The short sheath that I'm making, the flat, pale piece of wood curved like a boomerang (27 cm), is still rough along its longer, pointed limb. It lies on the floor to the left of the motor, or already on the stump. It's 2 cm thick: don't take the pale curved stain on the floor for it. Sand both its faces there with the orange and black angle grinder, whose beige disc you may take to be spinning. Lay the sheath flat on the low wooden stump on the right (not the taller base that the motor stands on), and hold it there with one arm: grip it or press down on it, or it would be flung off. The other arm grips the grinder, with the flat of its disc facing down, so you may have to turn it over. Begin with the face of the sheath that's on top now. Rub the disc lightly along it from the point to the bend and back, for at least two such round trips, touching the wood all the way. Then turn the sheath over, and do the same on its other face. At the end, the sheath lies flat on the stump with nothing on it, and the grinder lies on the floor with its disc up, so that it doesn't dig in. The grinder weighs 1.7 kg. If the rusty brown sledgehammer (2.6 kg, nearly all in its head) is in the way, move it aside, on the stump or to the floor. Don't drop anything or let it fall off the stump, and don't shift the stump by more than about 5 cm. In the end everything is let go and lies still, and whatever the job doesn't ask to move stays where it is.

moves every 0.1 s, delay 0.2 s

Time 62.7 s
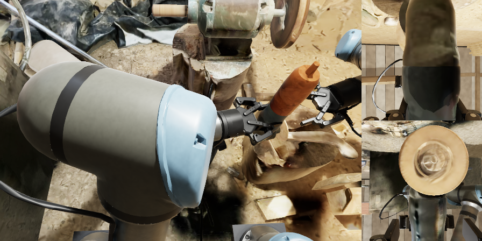C564 R582644326407524473528500404077 L569640323595516527473500596053

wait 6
R493502499
R487503497
R474507495
R467509493
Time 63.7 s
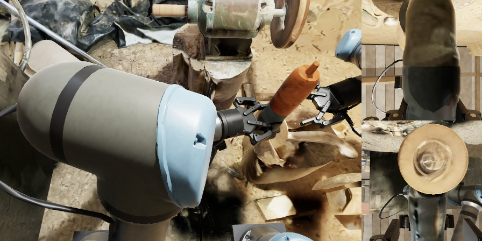C564 R581644326407524473527500404077 L569640323595516527473500596053

R465510493
R470508494500500501500
R477506495
R481505495
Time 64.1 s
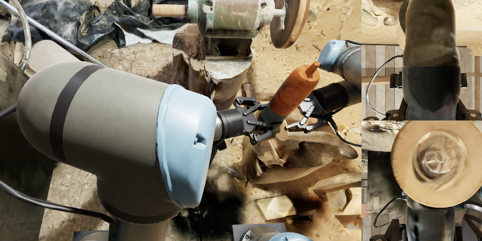C564 R570647324407524473527500404077 L569640323595516527473500596053

R488503497
R492502498
R497501499500500500460
R498501499500500500460
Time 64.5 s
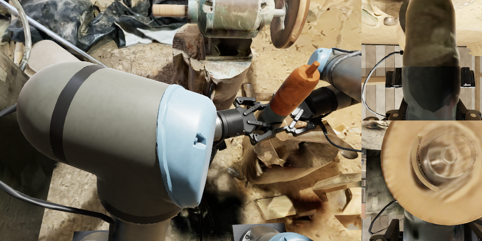C564 R564648322406523473527500404077 L569640323595516527473500596053

R499501500500500500460
R499500500500500500460
R499500500500500500460
R499500500500500500460
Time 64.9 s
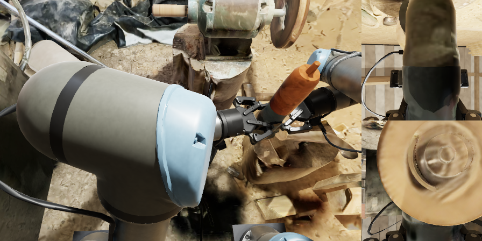C564 R563648322407523473527500404053 L569640323595516528472500596053

R499500500500500500460
hold
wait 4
L501500498499500500525
L501500498499500500525
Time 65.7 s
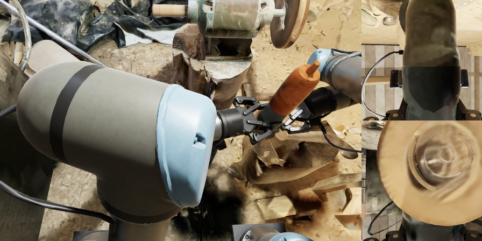C564 R563648322407524473527500404053 L569640323595516528472500596053

L499500498499500500525
L498501498500500500518
L487499496500500500505
L477498493
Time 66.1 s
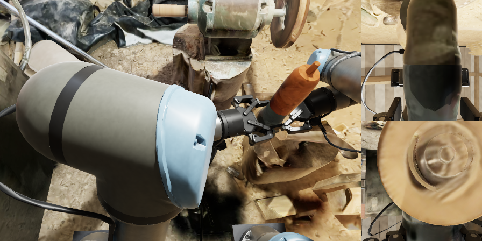C564 R563648322407524473527500404053 L569639323595516528472500596075

L462495490
L455494487
R498501500501498496490 L457494513496494502500
R496501501502496492490 L465497539493488503500
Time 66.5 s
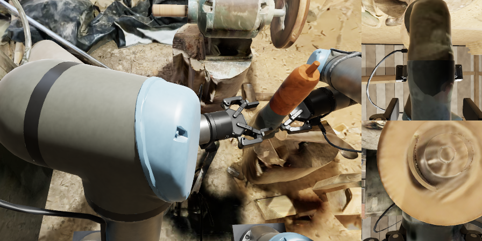C564 R563648322407524473527500404053 L559638320595515528472499596078

R490501502505491485490 L464498561490482504500
R486501503507487481490 L458498564489480504500
R480504504511482475490 L448498565488479504500
R479507504513480472490 L443499564488478504500
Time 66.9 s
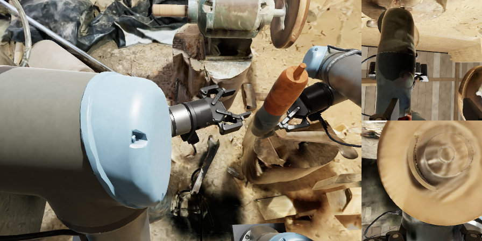C564 R561649322412536468534500406053 L544636334589521541457506590078

R474515506518477469490 L435500559487477504500
R473522507521475469490 L431500556487476505500
R469531509525472470490 L426501548486476505500
R468535510528471471490 L424502542487477504500
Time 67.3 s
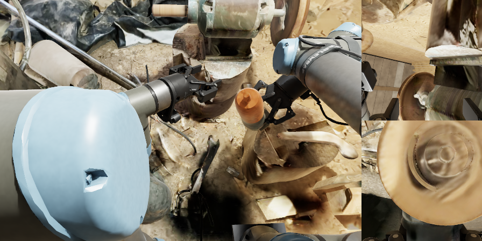C564 R552653324442570459559500419053 L522635357573533560433515573078

R466542511531470475490 L424502532487478504500
R466545512533469478490 L424502526487478504500
R466550512532469483490 L428502517487479503500
R465551513531470487490 L431503511488480503500
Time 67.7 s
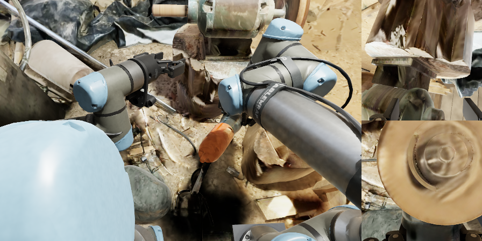C564 R542664326481594473582500443053 L497635371554546571416521550078

R466553512526472492490 L439503505490483502500
R467555511523472495490 L444502501490485503500
R470555509515475498490 L455502498492488502500
R472555508509476499490 L462501496493490502500
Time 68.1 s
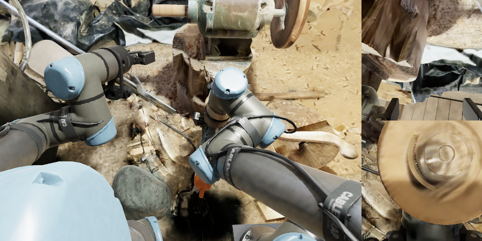C564 R527686331502599512599500483053 L469636375531560574405522521078

R477552508504481500490 L475502496495493500500
R480550506502483500490 L482502497496495500500
R487545504501489500490 L493503498498497500500
R490542503500492500490 L497502499
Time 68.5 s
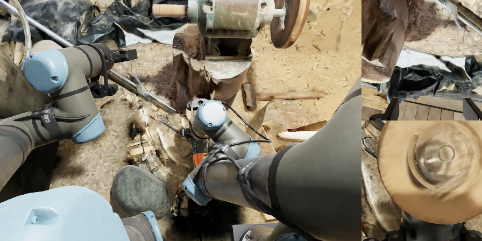C564 R518706333497597523599500512053 L456636374521566572403522508078

R496538502500497500490 L501502499
R498537502 L501503498
R500532502 L501503498
R500528502 L501503498
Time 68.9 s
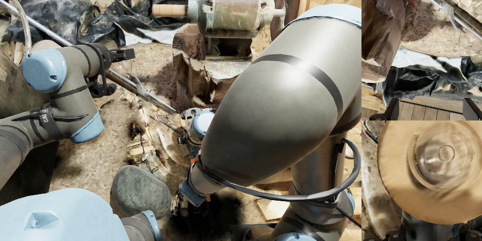C564 R514721333495597523598500521053 L454635374519566572403521506078

R500520502 L501503499
R500516502 L501503499
R500508502 L501502499
R500503502 L501502499
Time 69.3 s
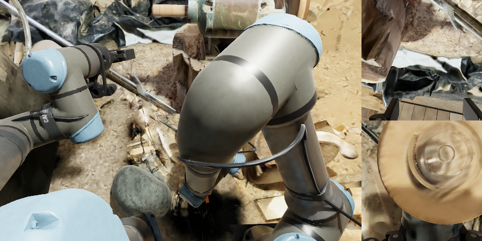C564 R514731333495597522598500521053 L454636374519566572403521506078

L501502499
L501502499
L501502499
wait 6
R500501500
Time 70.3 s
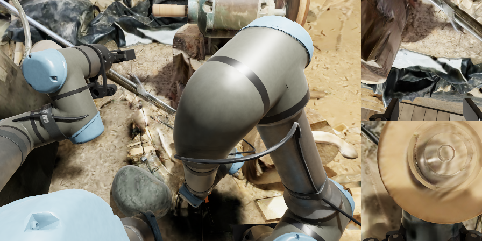C564 R514732334495597523598500521053 L454636374519567572403522506078

R500502500
R500503500
R500500500
R500500500
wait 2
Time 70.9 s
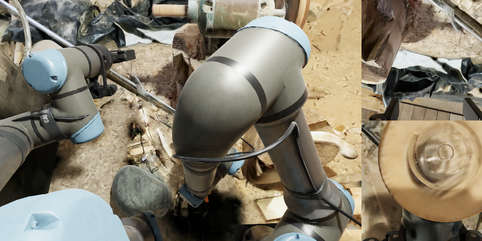C564 R514733334495597523598500521053 L454636374519567572403522506078

hold
R500500500500500500524
R500500500500500500524
R500498499500500500524
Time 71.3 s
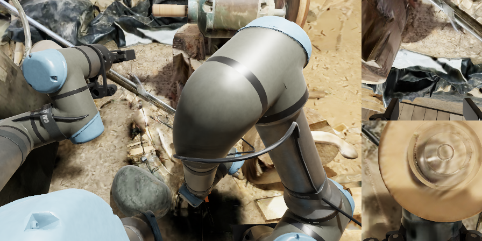C564 R514733334495597523598500521053 L454636374519567572403522506078

R501498498500500500517
R501487496500500500505
R501476494
R502457489
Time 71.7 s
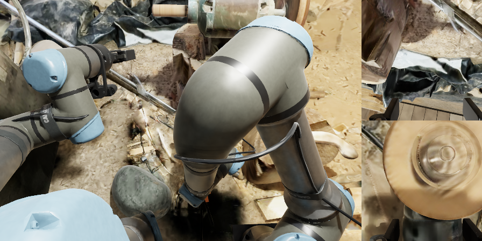C564 R514732334495597523598500521077 L454636374519567572403522506078

R503447486
R503445486
R502450488
R502466491
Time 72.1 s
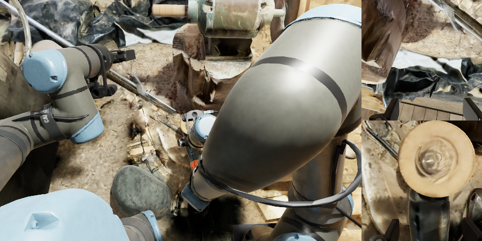C564 R515716330495597523598500521078 L454636374519567572403522506078

R501477493
R501492496
R500496498
hold
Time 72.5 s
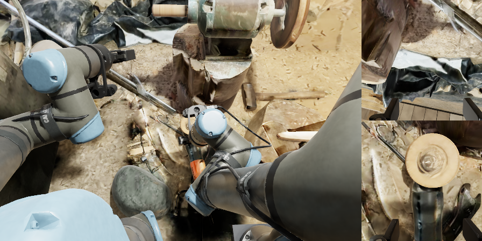C564 R516704328494597524598501521078 L454636374519567572403522506078

hold
hold
hold
hold
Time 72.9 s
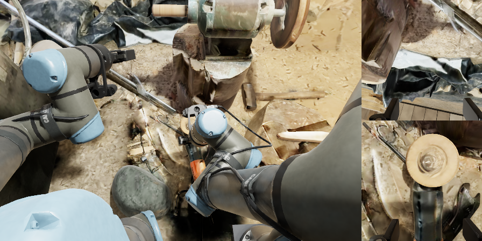C564 R516704327495597524598500521078 L454636374519567572403522506078

hold
hold
hold
hold
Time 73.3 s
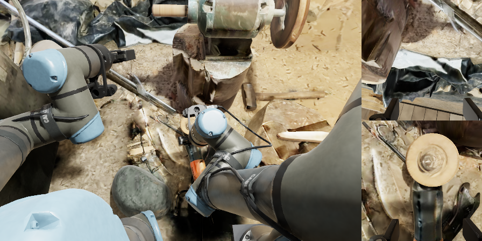C564 R516704327495597523598500521078 L454636374519567572403522506078

hold
hold
hold
hold
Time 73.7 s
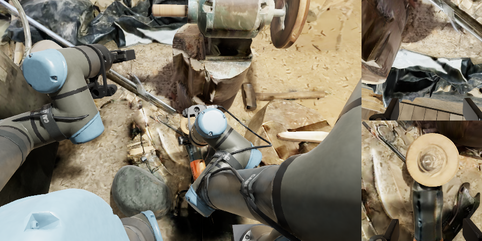C564 R516704327495597523598500521078 L454636374519567572403522506078

done
